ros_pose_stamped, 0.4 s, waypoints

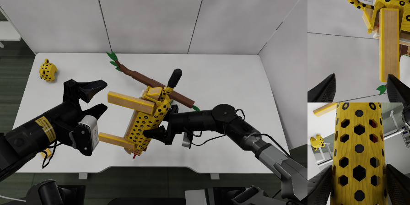R 210 2 262, 5 91 -41, -90 21 37, 62. L 215 117 438, 72 -56 -41, -43 10 -90, 61. Camera 4 -2 856, 43 -1 -90, 2 -100 2
right_pose: {position: {x: 0.2095, y: 0.0020, z: 0.2623}, orientation: {x: -0.438, y: 0.715, z: 0.449, w: 0.308}}
right_gripper: {position: 0.0625}
left_pose: {position: {x: 0.2147, y: 0.1174, z: 0.4382}, orientation: {x: -0.436, y: 0.716, z: -0.510, w: 0.192}}
left_gripper: {position: 0.0605}

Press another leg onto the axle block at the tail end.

right_pose: {position: {x: 0.2230, y: -0.0023, z: 0.2720}, orientation: {x: -0.558, y: 0.633, z: 0.390, w: 0.369}}
right_gripper: {position: 0.0213}
left_pose: {position: {x: 0.2205, y: 0.1686, z: 0.4498}, orientation: {x: -0.557, y: 0.616, z: -0.535, w: 0.156}}
left_gripper: {position: 0.0662}
